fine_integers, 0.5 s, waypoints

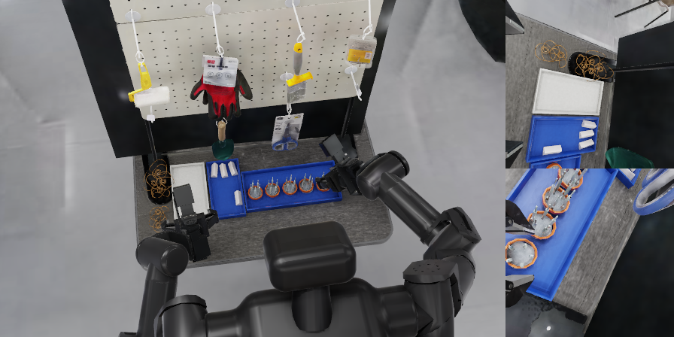R 541 -191 71, 46 26 -85, 49 -87 0, 50. L 424 221 172, 64 8 -77, 13 -99 0, 107. Camera -262 144 1761, 45 -6 -89, -14 -99 0
54074,-19094,7098,-27949,-7303,-8067,4962,42418,22061,17246,-29043,-1897,-10591,10660

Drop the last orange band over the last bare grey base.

52227,-17692,13207,-27954,-7311,-8055,10064,42409,22103,17225,-29052,-1917,-10586,10660
